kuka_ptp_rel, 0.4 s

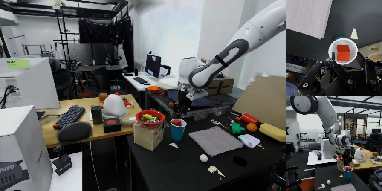R joints -32 51 29 -96 -39 140 22, 671 -81 187, 4 -3 -100, 11 99 -3, 59. Camera 239 595 597, 72 -60 -35, -64 -77 0

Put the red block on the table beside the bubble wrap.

PTP_REL {A1 0.84, A2 2.68, A3 -0.26, A4 3.95, A5 -0.11, A6 -1.10, A7 -1.19}
GRIP(59.3)
